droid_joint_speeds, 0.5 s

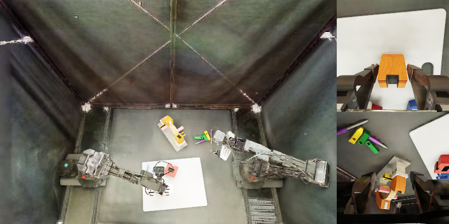R joints -26 -43 53 1 44 -1, 107 -235 175, 24 52 -82, -91 42 0, 56. L joints -17 20 9 -1 60 -107, -125 64 39, -1 0 -100, -1 100 0, 48. Camera -210 14 1247, 44 1 -90, 1 -100 0

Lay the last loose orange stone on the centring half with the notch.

[0.00, 0.00, 0.00, 0.00, 0.00, 0.00, 0.00, 0.00, 0.00, 0.00, 0.00, 0.00, 0.00, 1.00]
